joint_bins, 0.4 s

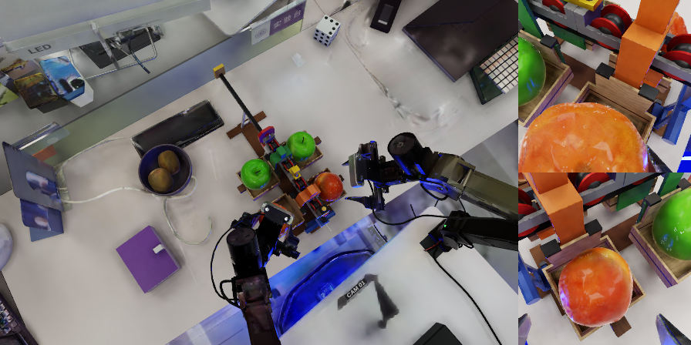R joints 17 65 47 -30 -24 -27, 282 -149 143, 43 56 -70, 79 -62 0, 82. L joints -25 86 61 -22 29 31, 326 57 144, 29 -68 -67, -91 -41 1, 73. Camera 277 158 1062, 17 -16 -97, -63 -77 1

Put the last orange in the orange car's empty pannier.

128 128 128 128 128 128 250 123 134 129 135 127 125 99
